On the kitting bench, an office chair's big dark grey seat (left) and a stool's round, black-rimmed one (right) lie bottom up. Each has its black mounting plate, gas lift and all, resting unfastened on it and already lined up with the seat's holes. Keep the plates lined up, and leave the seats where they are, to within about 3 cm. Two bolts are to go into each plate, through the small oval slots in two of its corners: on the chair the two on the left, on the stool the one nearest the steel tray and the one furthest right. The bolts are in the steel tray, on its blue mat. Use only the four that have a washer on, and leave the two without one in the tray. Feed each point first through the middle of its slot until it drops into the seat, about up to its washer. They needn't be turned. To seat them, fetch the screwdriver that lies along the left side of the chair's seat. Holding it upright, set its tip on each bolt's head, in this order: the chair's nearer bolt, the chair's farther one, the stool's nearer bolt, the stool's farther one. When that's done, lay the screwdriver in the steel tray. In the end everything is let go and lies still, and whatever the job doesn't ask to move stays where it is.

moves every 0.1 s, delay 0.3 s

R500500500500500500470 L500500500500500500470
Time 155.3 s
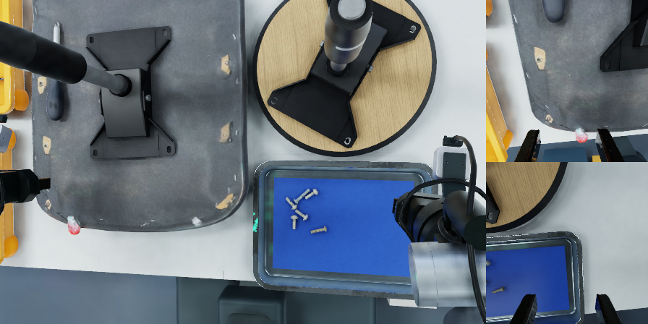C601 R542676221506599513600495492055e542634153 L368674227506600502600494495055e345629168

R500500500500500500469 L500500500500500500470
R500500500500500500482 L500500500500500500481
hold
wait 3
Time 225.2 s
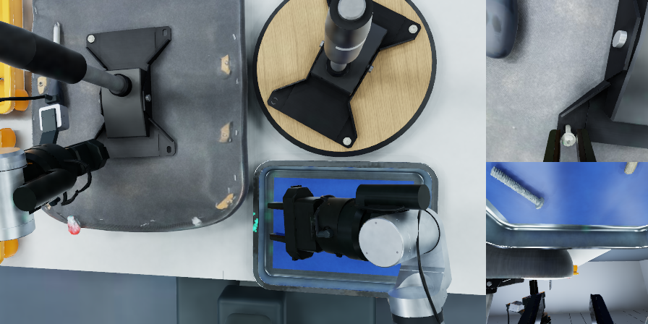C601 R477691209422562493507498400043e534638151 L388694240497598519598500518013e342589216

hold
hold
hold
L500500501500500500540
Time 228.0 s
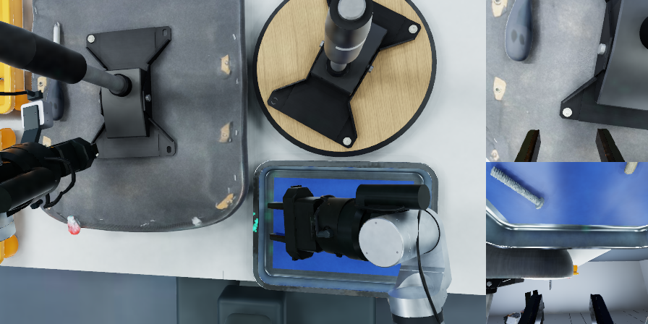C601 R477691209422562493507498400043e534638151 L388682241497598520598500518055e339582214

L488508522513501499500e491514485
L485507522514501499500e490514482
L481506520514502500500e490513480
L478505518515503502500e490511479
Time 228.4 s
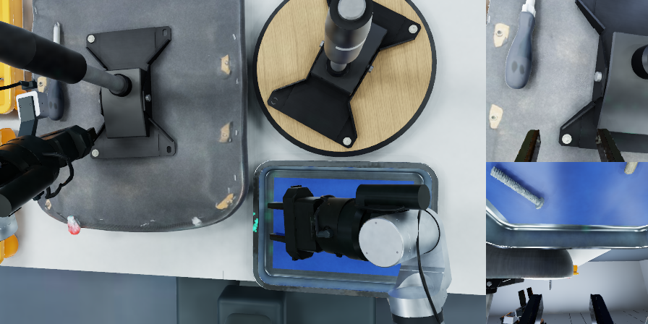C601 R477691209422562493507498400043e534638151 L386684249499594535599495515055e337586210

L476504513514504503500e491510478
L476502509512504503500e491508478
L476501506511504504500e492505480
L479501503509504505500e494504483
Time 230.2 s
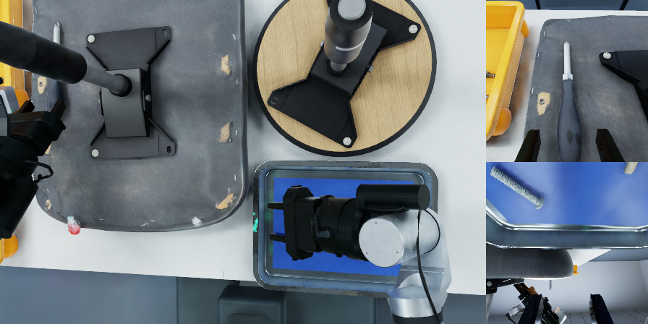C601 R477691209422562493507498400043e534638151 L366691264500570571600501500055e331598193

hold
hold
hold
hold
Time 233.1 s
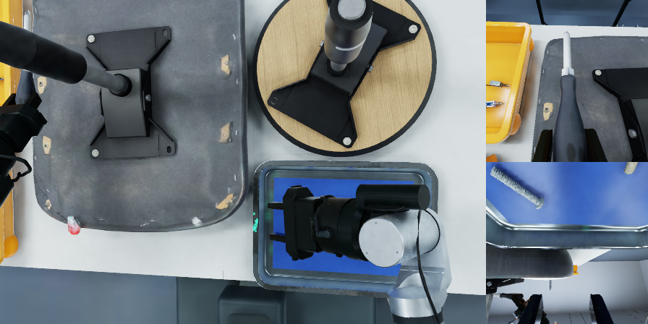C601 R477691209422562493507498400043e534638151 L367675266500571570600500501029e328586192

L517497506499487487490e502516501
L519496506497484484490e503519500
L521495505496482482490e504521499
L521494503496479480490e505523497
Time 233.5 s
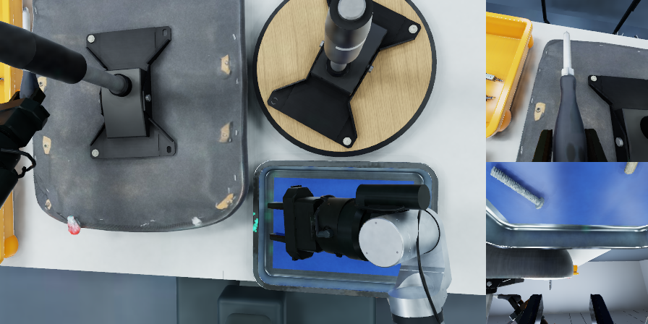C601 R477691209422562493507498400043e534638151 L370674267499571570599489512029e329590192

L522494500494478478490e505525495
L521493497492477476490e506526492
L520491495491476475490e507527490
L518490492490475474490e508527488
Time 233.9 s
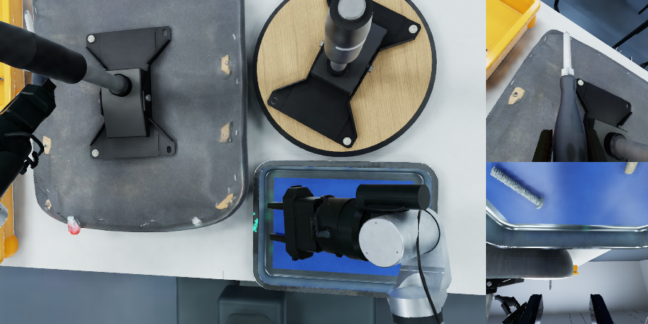C601 R477691209422562493507498400043e534638151 L380672269500577564581463544029e331600191

L517489488488475473490e508527485
L514487485487476473490e509526483
L512485484487477473490e510525481
L508483482487478474490e511524479
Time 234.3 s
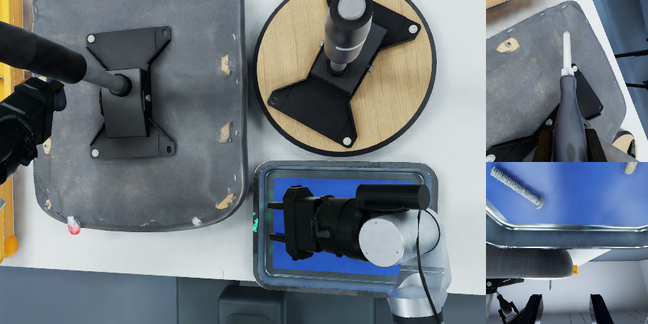C601 R477691209422562493507498400043e534638151 L388668265510584553542449575029e334610187

L506482480486479475490e511522478
L503481478487481476490e512520477
L500480478488483478490e512518476
L497481478489484479490e512515477
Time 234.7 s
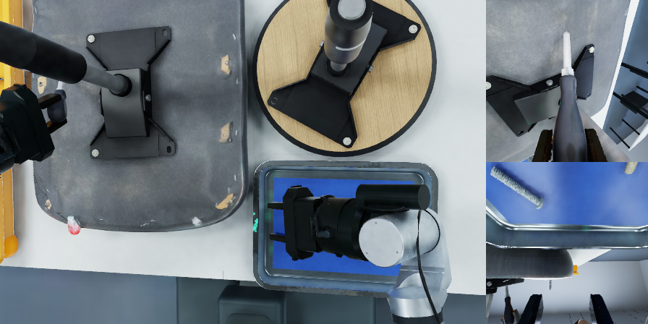C601 R477691209422562493507498400043e534638151 L391662258525587542501456590029e338619180

L496481479490486481490e511513477
L495483479491488484490e511511479
L495484481493490486490e511509481
L495487483494491488490e510507482
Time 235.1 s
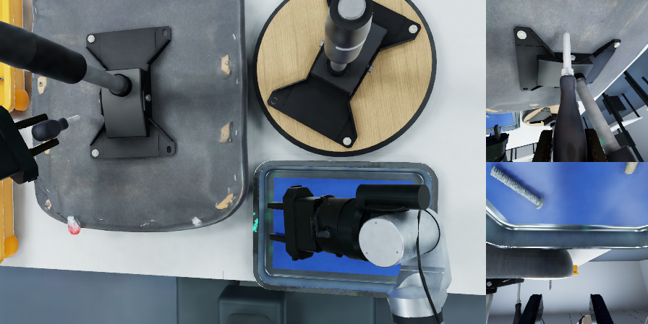C601 R477691209422562493507498400043e534638151 L392653248545582534465481592029e343626170

L495490486495493491490e508505486
L496492489497495494490e506504490
L497495493498497496490e504502493
L499498497e502501497
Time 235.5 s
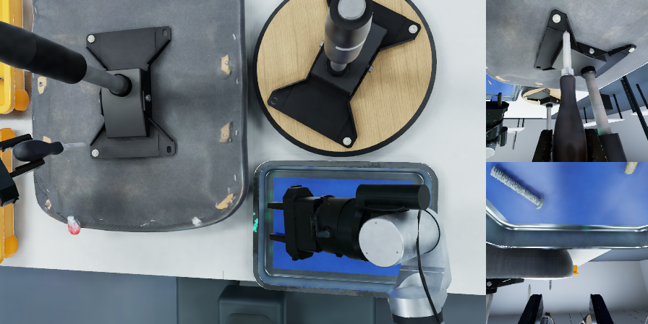C601 R477691209422562493507498400043e534638151 L390648241555577533452496588029e346629163

hold
hold
hold
hold
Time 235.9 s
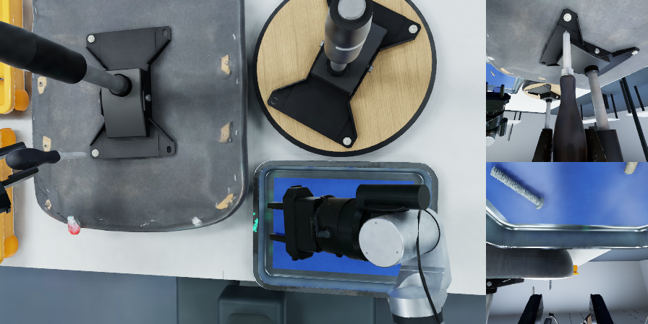C601 R477691209422562493507498400043e534638151 L389646239556576533450499587029e348630161

L500510502e504503497
L500530504e510507491
L501536502e511507488
L501521499e506503493
L501506499
L499505498
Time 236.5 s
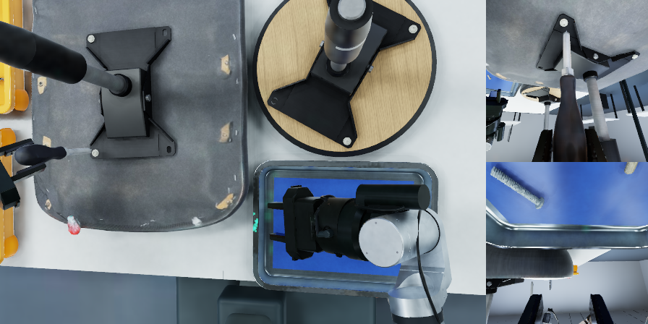C601 R477691209422562493507498400043e534638151 L389653240556576534450499587029e349632160

L499505498
L499505498
L499505498
L499505498
L499505498
L499505498
L499505498
L499504498
L499504498
L499505498
L499505498
L499501497e499499499
L498494496e497497500
L497491496e496496501
L498494499e497498501
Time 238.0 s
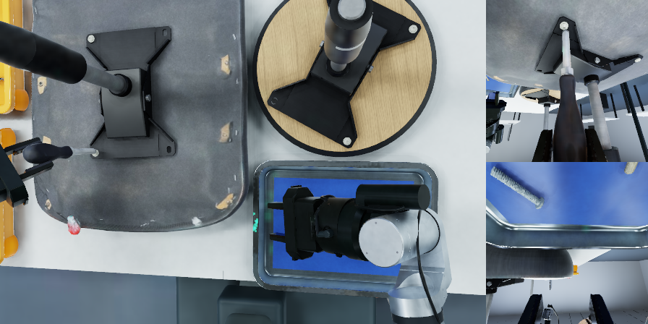C601 R477691209422562493507498400043e534638151 L389655241557575534450499586029e350632159

hold
hold
hold
hold
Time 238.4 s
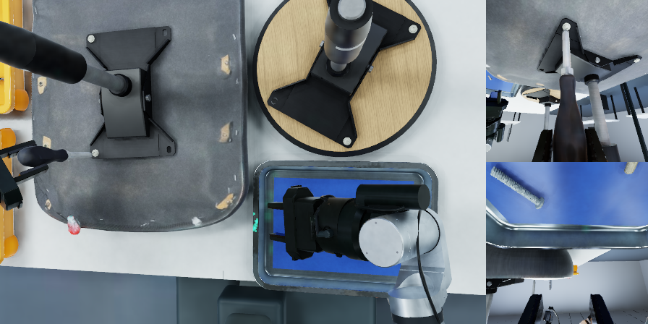C601 R477691209422562493507498400043e534638151 L389653239556576533450500586029e349632159

L500502500e501501499
L500507500e503502497
L500509500e504502497
L501506500e502501498
L501502500
hold
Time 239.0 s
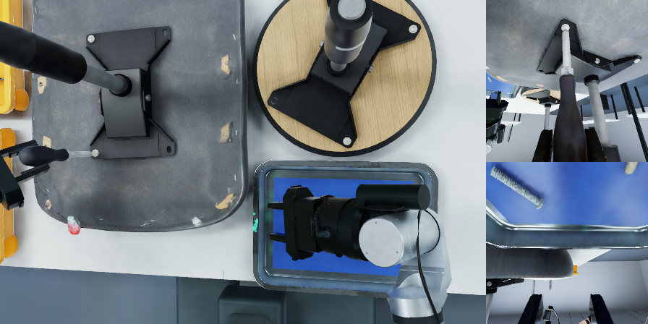C601 R477691209422562493507498400043e534638151 L389655239556576533450499587029e350632158

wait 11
L499488500e495497504
L499464500e486491514
L500456502e484489517
L500475502e491494510
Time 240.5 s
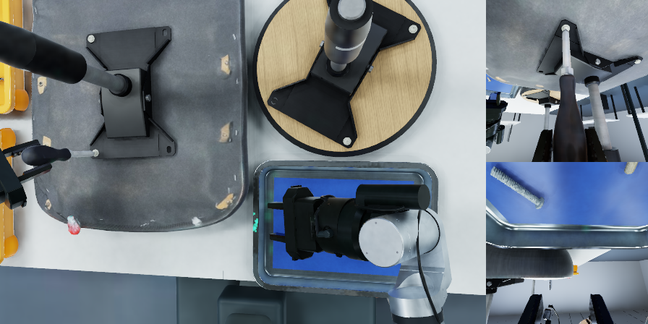C601 R477691209422562493507498400043e534638151 L389654239557576532449501586029e349631159

L499492501
L500498501
L500498501
L500498501
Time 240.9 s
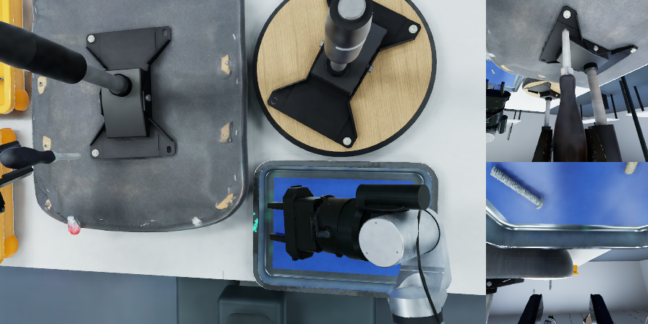C601 R477691209422562493507498400043e534638151 L389644239556576533450500586029e346629163

L500498501
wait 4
L499501507500498500490e501502504
L496505527500492498490e504506515
L493510551500485497490e509510529
L493513569500481496490e513512543
L496514579500480497490e517510552
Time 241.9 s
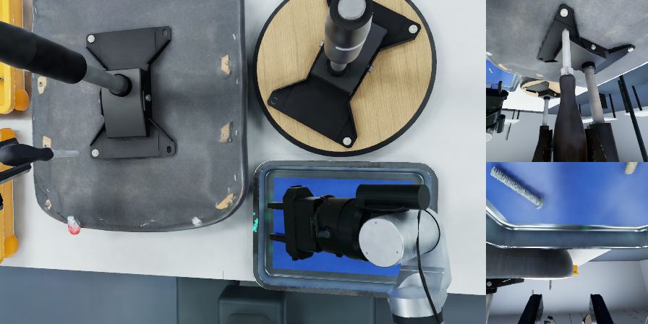C601 R477691209422562493507498400043e534638151 L388644244555575536445500584029e347630167

L500515581499480499490e519506556
L504513578499482501490e521501556
L507509567500486503490e520497549
L508504551501490503490e517495538
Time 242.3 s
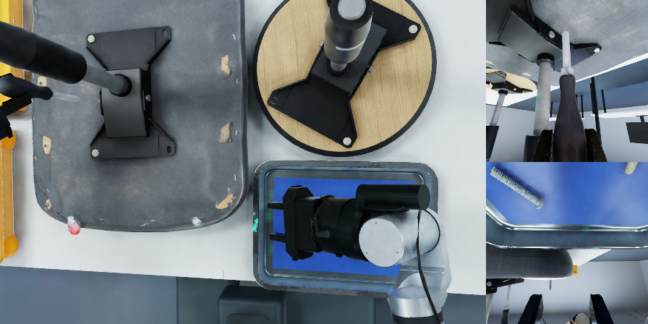C601 R477691209422562493507498400043e534638151 L384650271546574549425503566029e351633182

L507501530501495502490e511496523
L504501512e505498509
L501501503
hold
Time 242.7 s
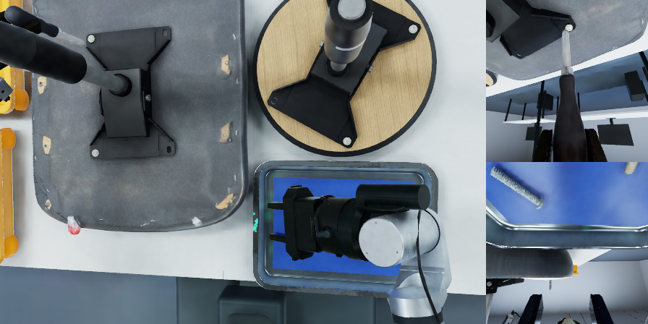C601 R477691209422562493507498400043e534638151 L386653295533576556414500551029e358632199

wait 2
L500506501e502502499
L500517502e504505496
L499521501e504505495
L499514499e502503497
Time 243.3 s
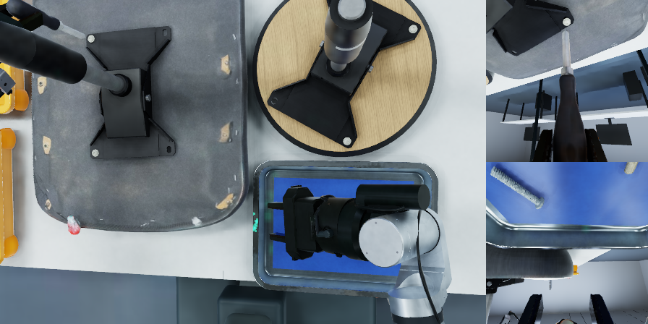C601 R477691209422562493507498400043e534638151 L386653297533575557413500550029e359632201

L500504500
L500503499
L500503499
L500503499
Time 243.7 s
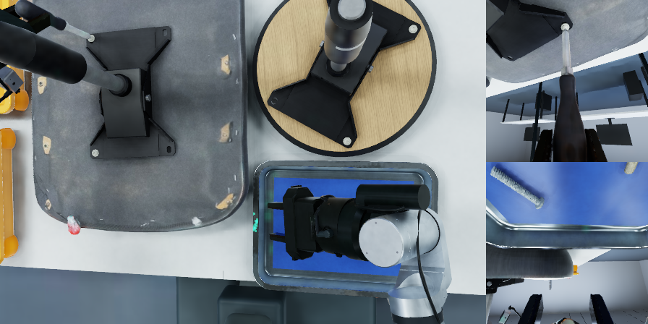C601 R477691209422562493507498400043e534638151 L386658298533575557413499550029e360633200

L500503499
L500503499
L500503499
L500502499
L500502498
L500502498
L500502499
L500502499
L500502499
L500489499e499497504
L500465499e496490512
L499454501e494487515
L499466505504500500490e497491510
L500488503
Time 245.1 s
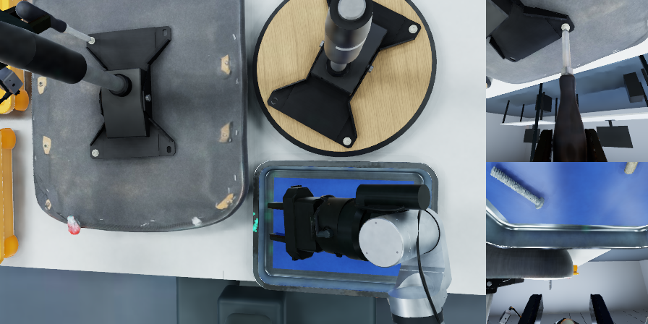C601 R477691209422562493507498400043e534638151 L386656297532577555413501550029e360633201

L500495502
L500495502
L500495502
L500495502
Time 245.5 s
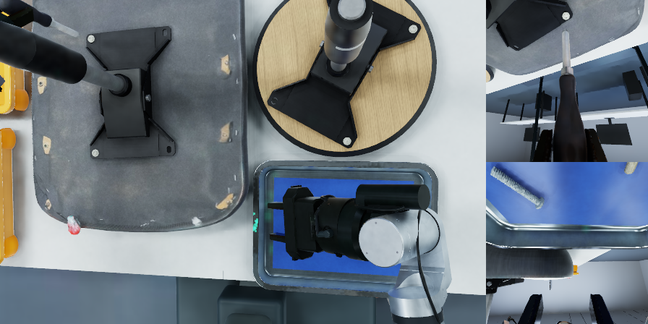C601 R477691209422562493507498400043e534638151 L386648297532576556413500550029e359630204

L500495502
L500496501
L500498501
hold
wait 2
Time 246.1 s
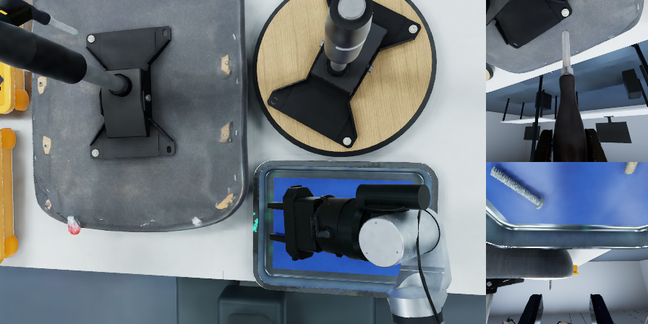C601 R477691209422562493507498400043e534638151 L386646297532575557413499550029e359630205

hold
L507497504500501499490e500496505
L525490515500505496490e500488517
L545480528501509492490e500476531
L554470536502509490490e501465539
L548465538501506491490e501457540
L535462538500502491490e502452537
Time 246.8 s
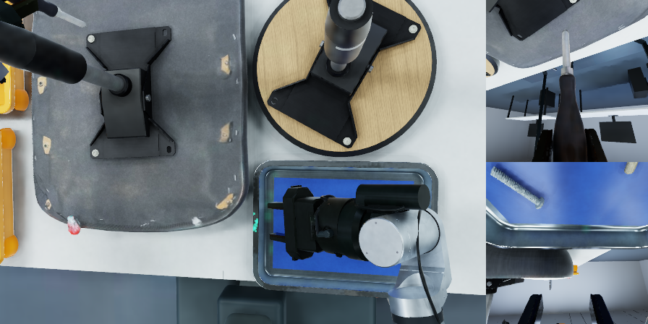C601 R477691209422562493507498400043e534638151 L393644302539574556416503554029e359626209

L519462537501498492490e502454529
L506467532501495494490e502461520
L500479520501496497490e501475512
L499491508e501490505
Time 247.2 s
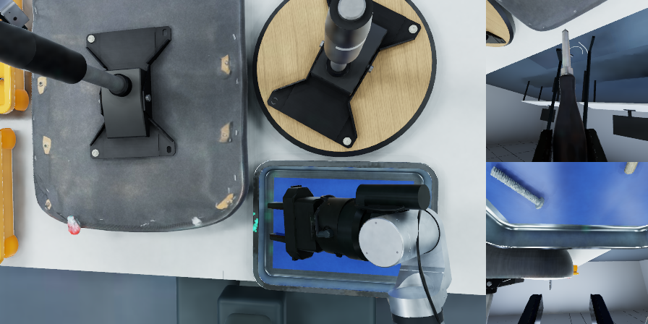C601 R477691209422562493507498400043e534638151 L411628319553565554420516558029e359609224

hold
hold
hold
hold
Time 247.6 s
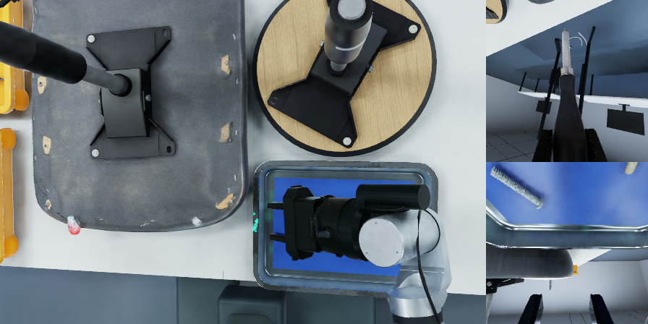C601 R477691209422562493507498400043e534638151 L411622324553563557419518556029e359601228

L506499498500502501490e501499501
L522494493502506503490e502496503
L544487484505512504490e503492505
L562484472507517506490e504489506
L573487458507521508490e506486507
L579494443507526510490e507483508
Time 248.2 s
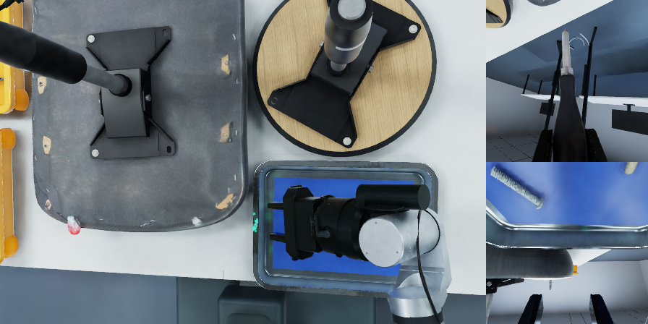C601 R477691209422562493507498400043e534638151 L420620321556563554423513563029e361599229

L576503429506528511490e507481508
L567514417503528511490e506480507
L553525409501528512490e506480506
L536532406499527512490e505480505
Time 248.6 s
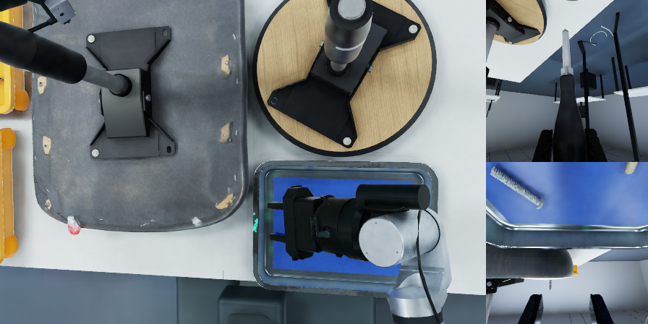C601 R477691209422562493507498400043e534638151 L447617302563566542445500583029e363594231

L520534409497524512490e504481504
L506533418496520511490e503483503
L498529430496517509490e502486502
L493522448496512507490e501490501
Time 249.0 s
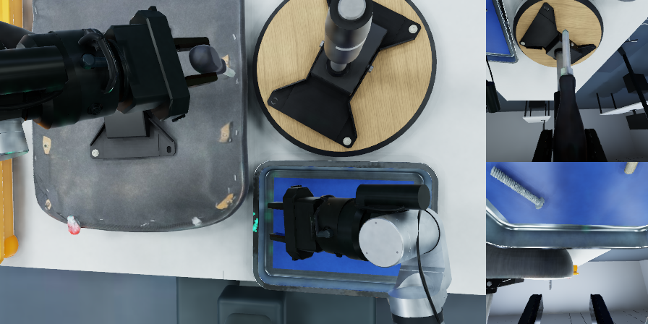C601 R477691209422562493507498400043e534638151 L467629260562578514486494599029e365586234

L494513469498507505490e501494500
L497505488499503502490e500497500
L499501498
hold
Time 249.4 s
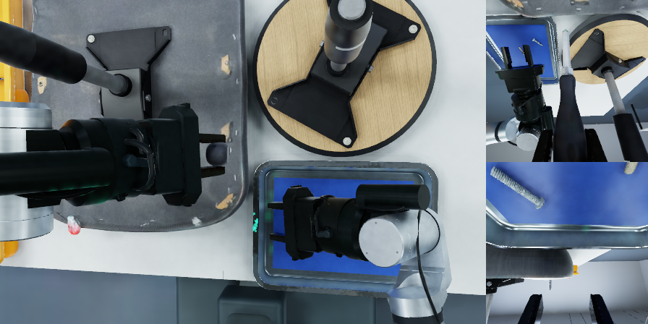C601 R477691209422562493507498400043e534638151 L466638239555583500503498600029e366581235

hold
hold
hold
R498492509500500502500e503501508
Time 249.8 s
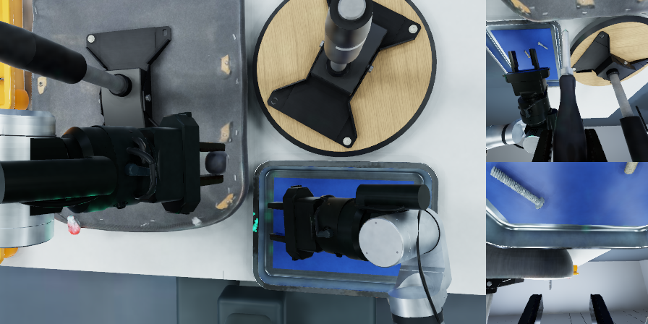C601 R477691209422562493507498400043e534638153 L466639238554584498505498600029e366581235

R495471532501502505500e508503525
R491444555502503509500e514502544
R488422564504501512500e517499558
R487413557504499512500e516493561
R488420542502498509500e513490553
R492447523502498505500e507492535
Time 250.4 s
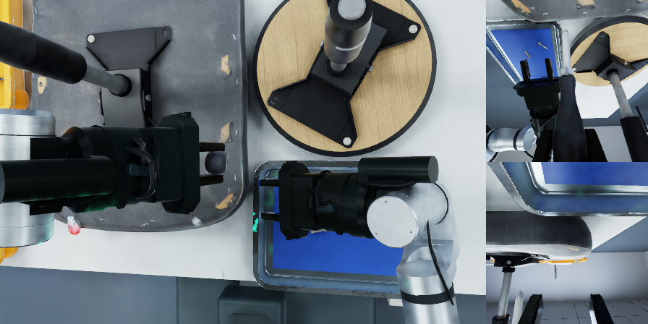C601 R474675224416554496504498400043e537638163 L466639238554584498505499600029e366581235

R497478509502498502500e503496514
R500496501
hold
hold
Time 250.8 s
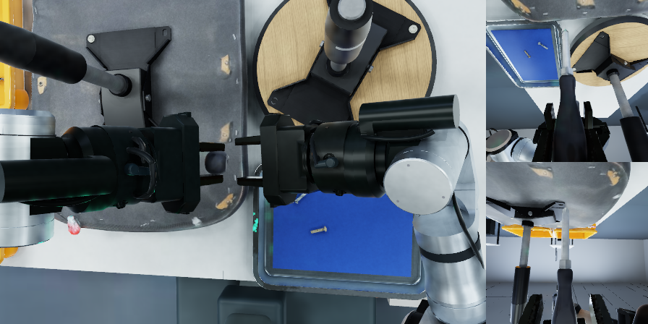C601 R470648238410544496506502400043e542636180 L466639238554584498505499600029e366581235

hold
R491505500e496502501
R475513499499500500500e489507502
R470513499e487508503
R483506499e493504502
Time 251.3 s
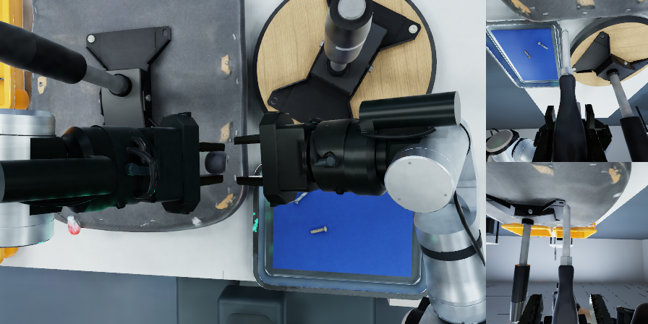C601 R470648238410544495506502400043e542636181 L466639238554584498505499600029e366581235

R496501500
hold
hold
hold
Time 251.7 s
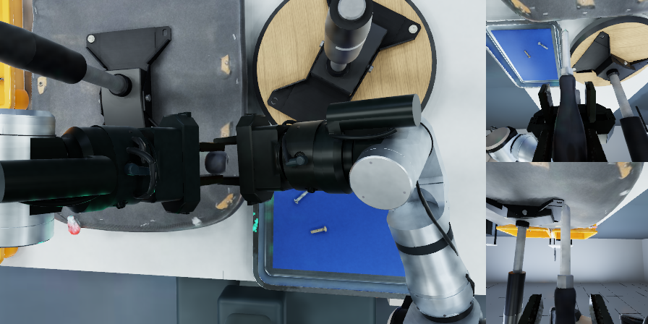C601 R462652238410544495507501400043e539638182 L466639238554584498505499600029e366581235

R500500501499501500460
R500500500499500500460
R500500500500500500472
R500500500500500500479
R500500500500500500479
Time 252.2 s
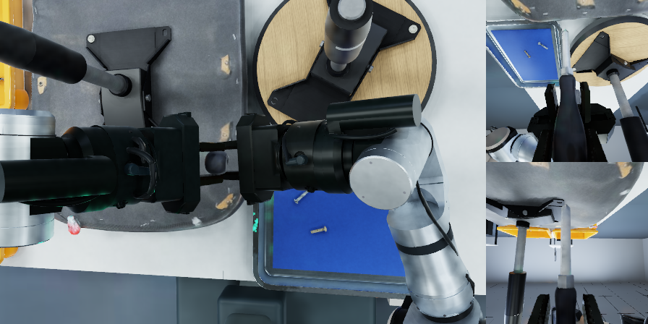C601 R462652238410544495506500400023e539638182 L466639238554584498505498600029e366581235

R500500500500500500479
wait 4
L500500499500500500527
L500500499500500500527
L500500500500500500523
L500500501500499500505
hold
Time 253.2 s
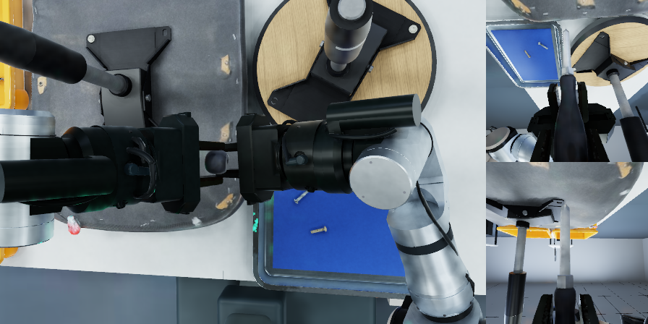C601 R462652238410544495506501400023e539638182 L466639238554584498505499600041e366581235

hold
hold
hold
hold
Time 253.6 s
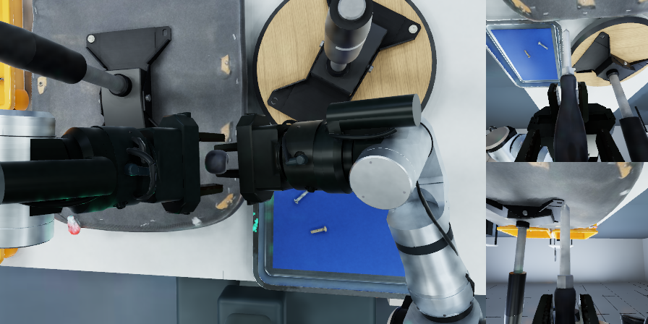C601 R462652238410544495506501400022e539637182 L466639238554584499504499600055e366581235

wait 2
R505504501500500499490e504498500
R519514503499499497490e513492501
R539527505498499495490e524484501
R558534508497500494490e531476501
R571533510497502493490e534470501
R577527511499504492490e533467502
R575519511501505493490e529468501
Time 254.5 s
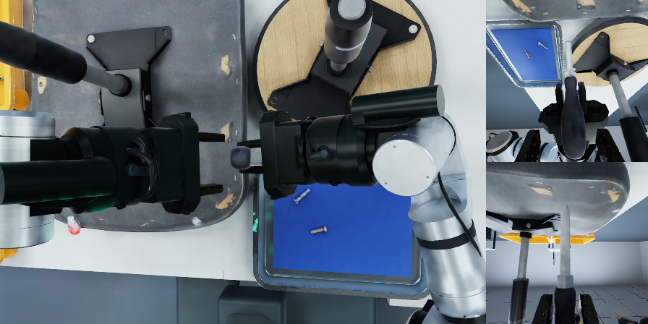C601 R473659240412547493508499400022e545633182 L466639238554584499504499600055e366581235

R563512510501505494490e522473501
R541506506501504495490e513482501
R517502502501502498490e505492500
R504501501
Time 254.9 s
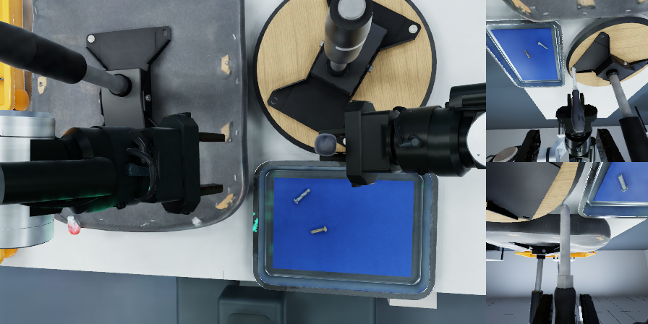C601 R505669244417556498502499400022e557621183 L466639238554584499504499600055e366581235

hold
hold
hold
hold
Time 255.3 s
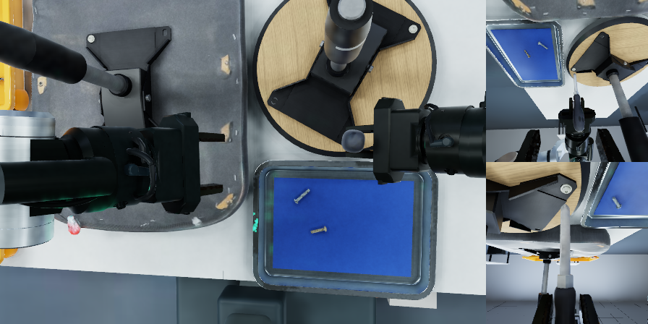C601 R509670245418557500500500400022e560618183 L466639238554584499504499600055e366581235

R500505500e499502501
R501515499e495506502
R500519498e494508502
R500510499e497504502
R500503500
R500503499
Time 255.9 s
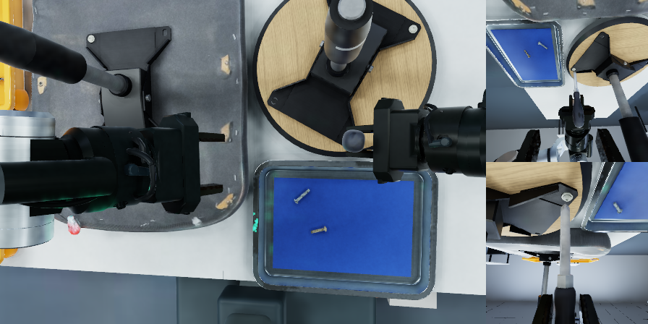C601 R509674245418557500500500400023e559619183 L466639238554584499504499600055e366581235

R501503498
R501503498
R501503499
R501503499
R501503498
R500502498
R500502498
R501503498
R501503498
R501502498
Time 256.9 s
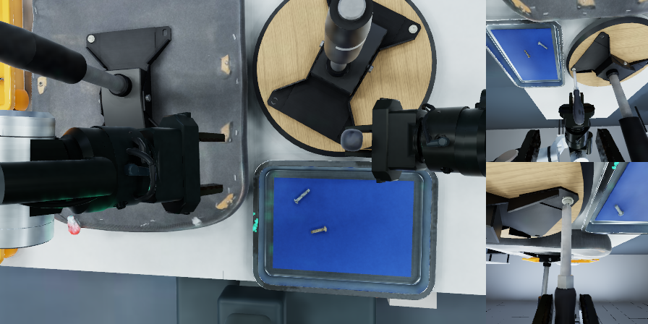C601 R509674245418557500500501400022e558619184 L466639238554584499504499600055e366581235

R501502498
R501489499e504496498
R501465499e510487494
R500456500e512485494
R500475500e506491497
R500494499
R500498500
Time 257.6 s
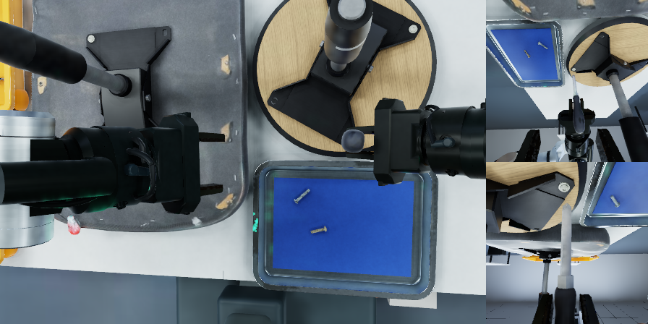C601 R509664245418557500500500400022e560617182 L466639238554584499504499600055e366581235

R500498500
R500498500
R500498500
hold
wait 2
